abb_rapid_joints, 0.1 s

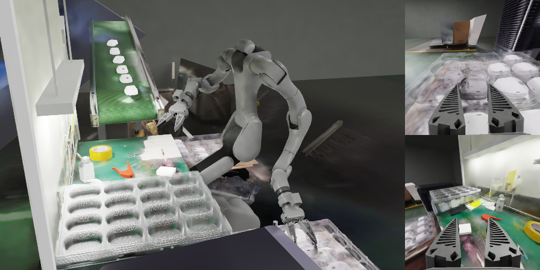R joints -98 -57 -12 -153 57 -38 -13, 433 22 459, 65 67 -37, 72 -70 -1, 87. L joints 132 -4 -17 -86 -45 -30 39, -1 627 76, 8 86 -51, 100 -9 -1, 84. Camera 883 1744 1064, -33 -88 -34, -94 35 0
T_ROB_R: MoveAbsJ [-97.5,-57.0,-11.9,-152.8,57.1,-38.5,-12.9], vmax, fine, tool0;
T_ROB_R: g_MoveTo 86.8;
T_ROB_L: MoveAbsJ [131.9,-4.3,-16.9,-85.6,-44.6,-29.7,39.1], vmax, fine, tool0;
T_ROB_L: g_MoveTo 84.1;

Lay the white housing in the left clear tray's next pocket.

T_ROB_R: g_MoveTo 88.1;
T_ROB_L: MoveAbsJ [132.0,-4.3,-16.9,-85.8,-44.6,-30.0,38.8], vmax, fine, tool0;
T_ROB_L: g_MoveTo 81.8;
